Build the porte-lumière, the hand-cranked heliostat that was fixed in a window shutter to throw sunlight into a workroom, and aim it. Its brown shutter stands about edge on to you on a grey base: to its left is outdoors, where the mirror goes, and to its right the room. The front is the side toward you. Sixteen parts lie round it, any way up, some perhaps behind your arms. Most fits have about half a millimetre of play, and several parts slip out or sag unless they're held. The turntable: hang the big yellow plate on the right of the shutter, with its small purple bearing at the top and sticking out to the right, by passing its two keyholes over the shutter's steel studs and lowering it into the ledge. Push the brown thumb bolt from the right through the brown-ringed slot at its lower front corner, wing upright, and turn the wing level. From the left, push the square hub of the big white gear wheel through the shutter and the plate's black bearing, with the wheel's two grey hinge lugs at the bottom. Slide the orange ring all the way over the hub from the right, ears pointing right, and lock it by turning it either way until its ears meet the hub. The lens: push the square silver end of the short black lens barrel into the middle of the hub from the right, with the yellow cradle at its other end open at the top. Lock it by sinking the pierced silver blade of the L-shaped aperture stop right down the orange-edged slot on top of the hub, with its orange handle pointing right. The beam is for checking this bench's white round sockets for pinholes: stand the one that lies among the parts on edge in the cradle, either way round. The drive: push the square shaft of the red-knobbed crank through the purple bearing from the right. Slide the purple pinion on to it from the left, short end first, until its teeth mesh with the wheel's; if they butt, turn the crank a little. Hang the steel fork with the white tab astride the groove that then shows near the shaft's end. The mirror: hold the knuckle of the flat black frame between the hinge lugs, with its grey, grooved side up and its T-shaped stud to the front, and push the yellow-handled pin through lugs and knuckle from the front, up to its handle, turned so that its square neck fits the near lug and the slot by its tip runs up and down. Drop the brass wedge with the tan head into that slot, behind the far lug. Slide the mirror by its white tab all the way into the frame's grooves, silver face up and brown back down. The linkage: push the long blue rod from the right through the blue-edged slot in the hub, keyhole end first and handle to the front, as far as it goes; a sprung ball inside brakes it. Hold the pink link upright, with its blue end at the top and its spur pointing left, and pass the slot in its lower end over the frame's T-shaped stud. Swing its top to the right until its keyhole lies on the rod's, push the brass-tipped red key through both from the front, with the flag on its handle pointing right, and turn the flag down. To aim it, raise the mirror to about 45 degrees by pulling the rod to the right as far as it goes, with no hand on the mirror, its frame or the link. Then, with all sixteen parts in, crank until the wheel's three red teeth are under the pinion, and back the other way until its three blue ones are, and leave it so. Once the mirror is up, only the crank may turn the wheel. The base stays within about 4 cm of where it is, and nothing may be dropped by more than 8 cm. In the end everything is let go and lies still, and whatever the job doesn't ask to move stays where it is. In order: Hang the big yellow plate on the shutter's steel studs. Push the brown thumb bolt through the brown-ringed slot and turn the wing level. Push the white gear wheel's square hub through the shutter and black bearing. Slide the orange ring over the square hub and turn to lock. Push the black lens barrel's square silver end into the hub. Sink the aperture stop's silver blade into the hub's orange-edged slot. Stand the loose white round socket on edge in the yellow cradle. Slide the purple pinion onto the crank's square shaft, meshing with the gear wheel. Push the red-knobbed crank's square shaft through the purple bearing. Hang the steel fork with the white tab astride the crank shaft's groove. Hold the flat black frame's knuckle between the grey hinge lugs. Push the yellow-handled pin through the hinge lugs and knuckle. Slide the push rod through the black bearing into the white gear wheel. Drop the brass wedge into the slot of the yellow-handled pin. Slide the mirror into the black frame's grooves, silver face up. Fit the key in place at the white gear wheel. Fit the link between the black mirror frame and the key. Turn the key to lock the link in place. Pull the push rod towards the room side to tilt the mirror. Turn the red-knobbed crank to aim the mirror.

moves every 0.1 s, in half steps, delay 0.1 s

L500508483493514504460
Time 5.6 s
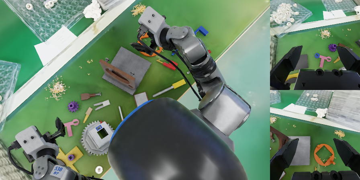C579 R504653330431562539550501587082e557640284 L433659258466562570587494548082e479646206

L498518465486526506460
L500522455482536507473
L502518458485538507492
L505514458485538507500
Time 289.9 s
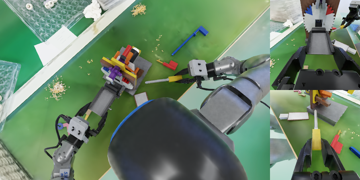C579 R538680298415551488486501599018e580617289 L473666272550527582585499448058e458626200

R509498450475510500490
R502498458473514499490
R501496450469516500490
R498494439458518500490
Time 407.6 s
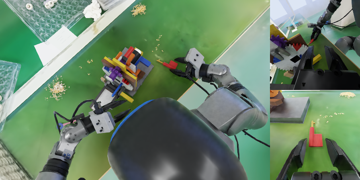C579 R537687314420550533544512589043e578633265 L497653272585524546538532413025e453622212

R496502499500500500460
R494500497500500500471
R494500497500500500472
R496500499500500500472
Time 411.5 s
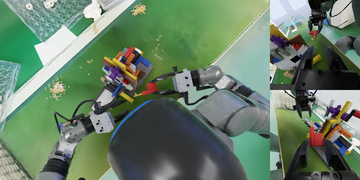C579 R514655285405527482475475593030e584626261 L497653272585524546538532413025e453622212

R483508478499488504490
R487506479500490503490
R486504480500490503490
R481504479501488504490
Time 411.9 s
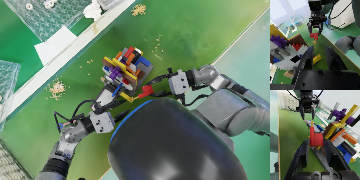C579 R511655284406525477470472591030e583628263 L497653272585524546538532413025e453622212

R481504479499488504490
R483504478499488504490
R486504480500488503490
R491506483500492503490
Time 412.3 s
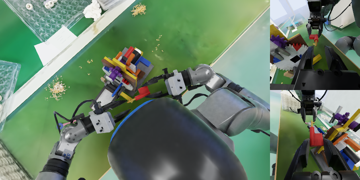C579 R508655282406522472467470589030e581630264 L497653272585524546538532413025e453622212

R494506486
R497504486
R497504486
R496502487
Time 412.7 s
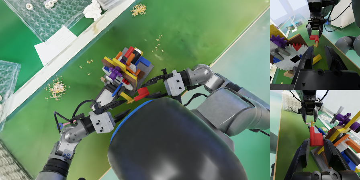C579 R508656282407522472466469589030e580631265 L497653272585524546538532413025e453622212

R496502487
R497502489
R499502493
hold
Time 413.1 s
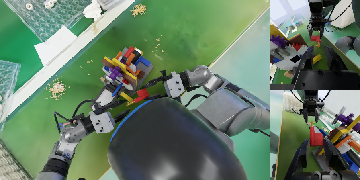C579 R508656281407522470464470588030e580631264 L497653272585524546538532413025e453622212

hold
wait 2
L507504504500498503500
L517506508
L523508511
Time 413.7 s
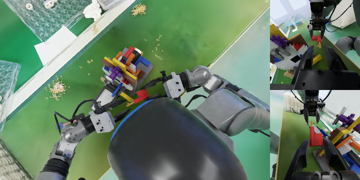C579 R507656280407521470464470588030e580631264 L498653272585525547539532414025e453622212

L524508510500500503500
L517508505
L516506504
L517506505
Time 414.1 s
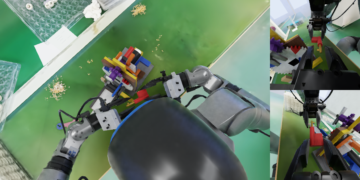C579 R507656280407521470464470588030e580631264 L501654274584526548539533414025e453623213

L517506505
L514504506
L513504504
L513504504
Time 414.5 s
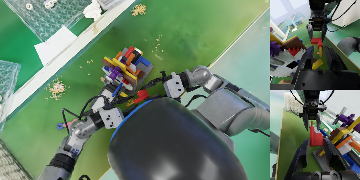C579 R507656280407521470464470588030e580631264 L503655275584526548539533414025e453624214

L511502503
L508502500
L506502500
L506500500500502500475
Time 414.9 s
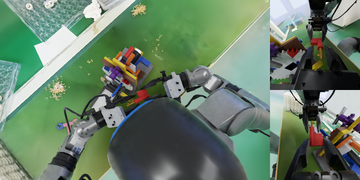C579 R507656280407521470464470588030e580631264 L504655276584526548539533414025e454625215

L504500499500502500475
L503500500500500500487
L503500500500500500487
L501500501500500500487
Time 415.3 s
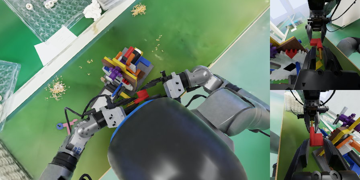C579 R508656280407522469464470588030e580631264 L504655276584526547538533414014e454625215

hold
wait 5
R499498501500500500514
R499498501500500500510
R500498500500500500507
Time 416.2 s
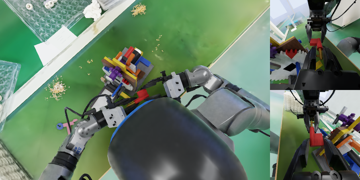C579 R507656281407521470464469588035e580631264 L505655276584526548539533414013e454625215

hold
hold
hold
R507500501
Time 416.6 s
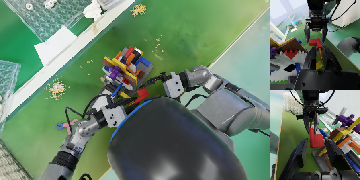C579 R507656280407521470464469588039e580631265 L505655276584526547538533414013e454625215

R511498503
R518496507
R523494511
R520496514
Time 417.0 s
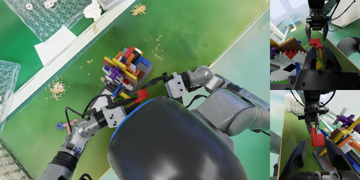C579 R509655280407521469463471588039e581630264 L505656276584526547538533414013e454625215

R517498514
R517498514
R519498513
R519496513
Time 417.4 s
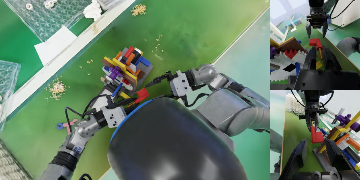C579 R512655281407521468463471588039e582629265 L505656276584527547538533414012e454625215

R519496513
R516498513
R511500511
R507500510
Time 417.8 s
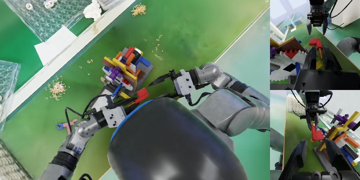C579 R514654282407521468463471588039e583627265 L505656276584527547538533414012e454625215

R506502508
R504502507
R504502507
R504502507
R503502506
R501500504
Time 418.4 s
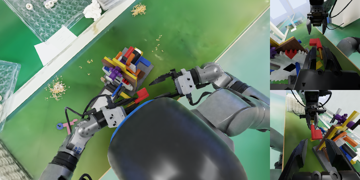C579 R515654282407521469464470588039e583627265 L505656276584527547538533414012e454625215

hold
hold
hold
hold
R503512508487498490481 L500498497506510494490
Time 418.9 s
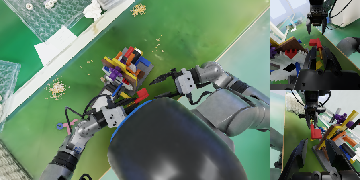C579 R515654283407521469464470588039e583627265 L505656276584527547538533414012e454625216

R506524517474496480481 L499498496510518487490
R506528520463494475490 L494500494511524483490
R504528516457494475500 L491500494511526483490
R504524510457494475500 L493500496508516489490
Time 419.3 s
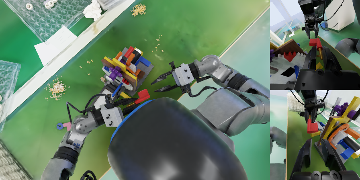C579 R516657286411527464459486590020e583626271 L505655275591518538530535411012e455628219

R504522507457494475500 L493500499504506496490
R503516503457494478500 L496500499
R501514504456494479500
R501508501456494479500
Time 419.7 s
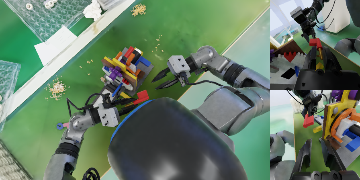C579 R517661288416530454456513589020e582625278 L504656275593515534527537411012e457630221

R500506500456494476500
R500502497456494476500
R499500496456494479500
R497496494456494479500
